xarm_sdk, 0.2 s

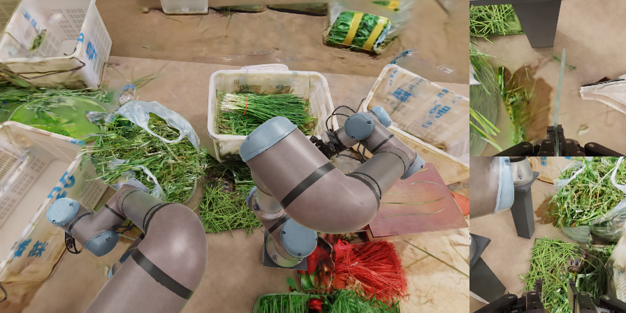R 300 -252 539, -18 59 -79, 96 29 0, 32. L -15 461 413, -1 -1 -100, -100 8 1, 4. Camera -140 -5 1378, 46 2 -89, 9 -100 2
right.set_servo_cartesian([300.5, -252.4, 539.3, -180.0, -38.2, 106.7])
right.set_gripper_position(306)
left.set_servo_cartesian([-14.7, 460.9, 412.6, 179.6, -0.3, -94.6])
left.set_gripper_position(44)

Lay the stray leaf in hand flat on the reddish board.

right.set_servo_cartesian([311.6, -131.8, 574.4, -180.0, -38.2, 109.2])
left.set_servo_cartesian([85.0, 431.7, 468.5, 179.6, -0.3, -85.6])
left.set_gripper_position(0)
